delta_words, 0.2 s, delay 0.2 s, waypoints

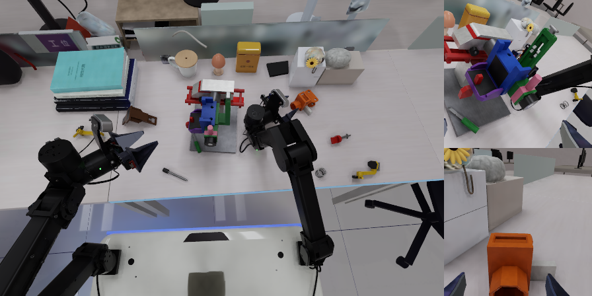R 273 737 495, 87 -2 49, 49 0 -87, 62. L -187 535 249, 76 20 62, 62 -52 -58, 86. Camera 793, 1 92 39, 100 -1 0

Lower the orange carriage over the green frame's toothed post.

R down 1 tipaway 0 open 1 L left 6 near 23 tipaway 18 cw 1 tipleft 7 open 1
